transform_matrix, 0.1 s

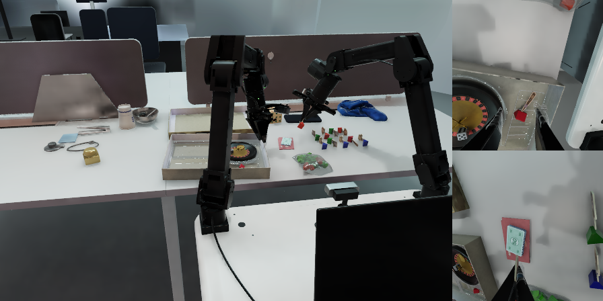R 408 -74 91, 12 42 -90, -27 -86 -44, 2. L 266 117 103, -27 -14 -95, -95 -13 29, 34. Camera -619 366 559, 87 -13 -48, -15 -99 0
right matrix: 0.954 -0.272 0.122 0.408 -0.298 -0.858 0.417 -0.074 -0.009 -0.435 -0.900 0.091; gripper: 0.002
left matrix: 0.169 -0.947 -0.275 0.266 -0.981 -0.133 -0.144 0.117 0.099 0.294 -0.951 0.103; gripper: 0.034

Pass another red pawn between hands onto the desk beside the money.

right matrix: 0.977 -0.202 0.071 0.421 -0.214 -0.930 0.300 -0.087 0.005 -0.308 -0.951 0.085; gripper: 0.000
left matrix: -0.020 -0.980 -0.199 0.258 -0.996 0.037 -0.083 0.141 0.089 0.197 -0.976 0.097
